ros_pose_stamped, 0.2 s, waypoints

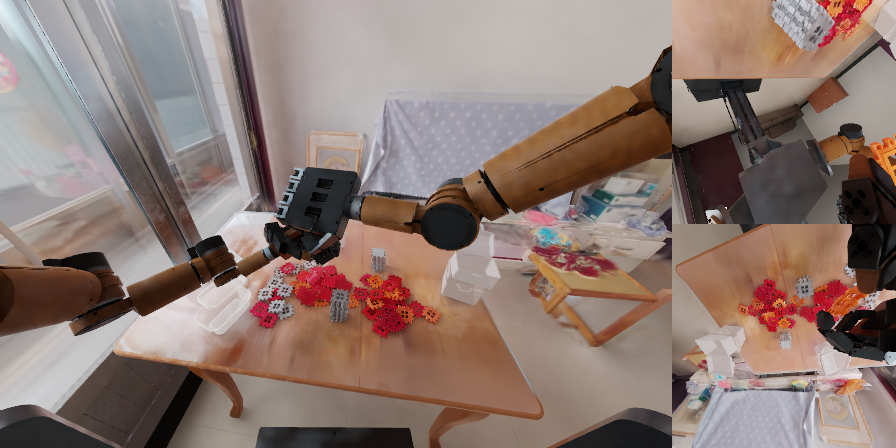R 511 50 348, 37 -18 -91, -84 -49 -24, 31, tips -96 -79 144, -91 -108 148, -67 -125 146, -37 -91 43, -19 -109 35. L 524 36 277, -84 -54 -4, 53 -81 -24, 52, tips -93 73 149, -109 132 151, -81 145 148, -37 91 42, -18 109 35. Base. Head 0 36. Camera 91 -3 685, 81 0 -58, 0 -100 0
right_pose: {position: {x: 0.5114, y: 0.0497, z: 0.3478}, orientation: {x: -0.837, y: 0.504, z: -0.211, w: 0.019}}
right_gripper: {position: 0.0315}
right_thumb: {thumb_x: -0.0959, thumb_y: -0.0791, thumb_z: 0.1439}
right_index: {index_x: -0.0908, index_y: -0.1079, index_z: 0.1479}
right_middle: {middle_x: -0.0672, middle_y: -0.1253, middle_z: 0.1460}
right_ring: {ring_x: -0.0374, ring_y: -0.0905, ring_z: 0.0425}
right_little: {little_x: -0.0188, little_y: -0.1090, little_z: 0.0353}
left_pose: {position: {x: 0.5242, y: 0.0358, z: 0.2768}, orientation: {x: 0.664, y: 0.283, z: -0.682, w: 0.114}}
left_gripper: {position: 0.0518}
left_thumb: {thumb_x: -0.0926, thumb_y: 0.0734, thumb_z: 0.1493}
left_index: {index_x: -0.1091, index_y: 0.1320, index_z: 0.1513}
left_middle: {middle_x: -0.0812, middle_y: 0.1448, middle_z: 0.1477}
left_ring: {ring_x: -0.0373, ring_y: 0.0908, ring_z: 0.0417}
left_little: {little_x: -0.0183, little_y: 0.1091, little_z: 0.0352}
base: {forward: 0.0000, left: 0.0000, turn_left: 0.000}
head: {pan: 0.000, tilt: 0.629}

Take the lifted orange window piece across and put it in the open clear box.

right_pose: {position: {x: 0.5141, y: 0.0486, z: 0.3414}, orientation: {x: -0.837, y: 0.504, z: -0.211, w: 0.018}}
right_gripper: {position: 0.0302}
right_thumb: {thumb_x: -0.0960, thumb_y: -0.0793, thumb_z: 0.1436}
right_ring: {ring_x: -0.0377, ring_y: -0.0907, ring_z: 0.0421}
left_pose: {position: {x: 0.5240, y: 0.0359, z: 0.2766}, orientation: {x: 0.665, y: 0.284, z: -0.681, w: 0.113}}
left_gripper: {position: 0.0509}
left_thumb: {thumb_x: -0.0919, thumb_y: 0.0729, thumb_z: 0.1497}
left_index: {index_x: -0.1096, index_y: 0.1325, index_z: 0.1508}
left_middle: {middle_x: -0.0813, middle_y: 0.1449, middle_z: 0.1476}
left_ring: {ring_x: -0.0373, ring_y: 0.0909, ring_z: 0.0418}
left_little: {little_x: -0.0184, little_y: 0.1092, little_z: 0.0352}
base: {forward: 0.0000, left: -0.0001, turn_left: 0.000}
head: {pan: 0.000, tilt: 0.628}
